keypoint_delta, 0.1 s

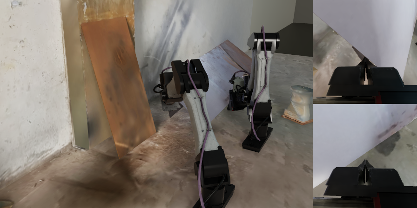R 351 627 1434, -38 39 84, 91 3 40, 0. L 60 590 1350, 7 45 89, 99 -13 -1, 0. Camera 631, -1 39 92, 100 1 0

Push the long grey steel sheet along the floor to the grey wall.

R499497504501491504501490504 L503492506471493505471488502
